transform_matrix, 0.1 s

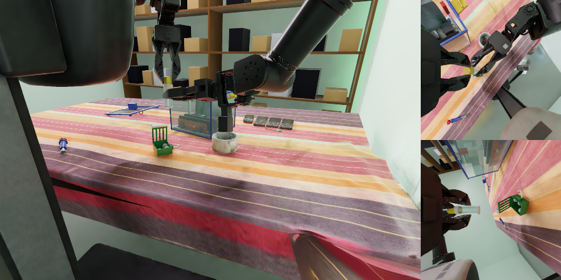R 272 -67 185, 8 98 -20, -94 14 30, 26. L 290 -60 235, -33 -14 -93, -59 80 9, 24. Camera -361 -415 321, 88 28 -38, 31 -95 0
right matrix: -0.324 -0.943 0.083 0.272 -0.163 0.142 0.976 -0.067 -0.932 0.303 -0.199 0.185; gripper: 0.026
left matrix: -0.734 -0.592 -0.333 0.290 -0.584 0.800 -0.136 -0.060 0.347 0.095 -0.933 0.235; gripper: 0.024

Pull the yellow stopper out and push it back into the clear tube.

right matrix: -0.322 -0.943 0.084 0.272 -0.161 0.142 0.977 -0.066 -0.933 0.301 -0.198 0.187; gripper: 0.000
left matrix: -0.730 -0.598 -0.331 0.289 -0.592 0.795 -0.130 -0.059 0.340 0.101 -0.935 0.236; gripper: 0.040
